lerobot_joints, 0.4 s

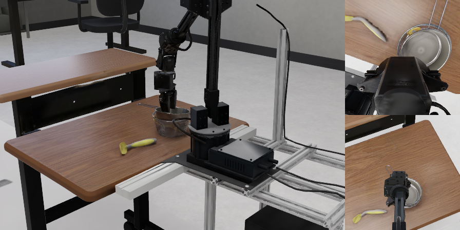R joints -23 -4 41 3 55 -45, 209 -79 95, -4 4 -100, 35 -93 -5, 31. Camera -619 798 524, 64 -69 -35, -73 -68 0
{"j1.pos": -22.7, "j2.pos": -3.8, "j3.pos": 41.2, "j4.pos": 3.1, "j5.pos": 55.0, "j6.pos": -45.4, "grip.pos": 60}

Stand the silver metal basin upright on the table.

{"j1.pos": -21.7, "j2.pos": -1.1, "j3.pos": 44.4, "j4.pos": 3.6, "j5.pos": 48.6, "j6.pos": -45.4, "grip.pos": 62}
